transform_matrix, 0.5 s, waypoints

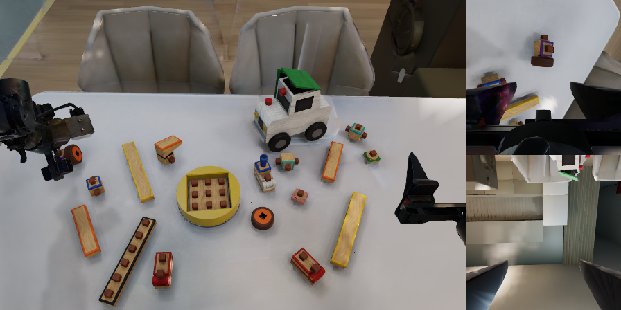R 248 -273 361, 99 -10 -8, 10 99 2, 84. L 566 357 115, 55 0 -84, 81 28 52, 80. Camera 5 27 702, 64 -7 -76, -11 -99 0
right matrix: -0.075 0.100 0.992 0.248 0.024 0.995 -0.098 -0.273 -0.997 0.017 -0.077 0.361; gripper: 0.084
left matrix: -0.232 0.805 0.546 0.566 0.961 0.277 -0.001 0.357 -0.152 0.524 -0.838 0.115; gripper: 0.080

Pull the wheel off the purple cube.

left matrix: -0.177 0.863 0.473 0.597 0.983 0.182 0.036 0.365 -0.055 0.471 -0.880 0.058
